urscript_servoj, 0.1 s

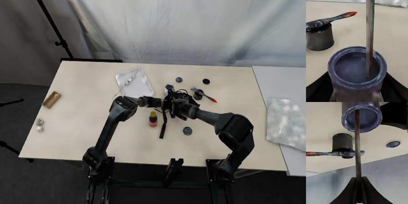R joints 48 103 -62 -59 56 -67, 363 -142 151, 68 -35 -64, 49 87 4, 6. L joints -33 141 -85 68 -54 -35, 367 -129 31, 11 -95 -28, -99 -12 0, 57. Camera -148 30 931, 52 2 -86, 4 -100 0
servoj([0.8292, 1.8005, -1.0783, -1.0379, 0.9778, -1.1635]) # right
rq_move(241) # right
servoj([-0.5820, 2.4669, -1.4803, 1.1943, -0.9466, -0.6152]) # left
rq_move(111) # left

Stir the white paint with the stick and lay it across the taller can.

servoj([0.8346, 1.7843, -1.0896, -1.0831, 1.0173, -1.1453]) # right
rq_move(255) # right
rq_move(215) # left
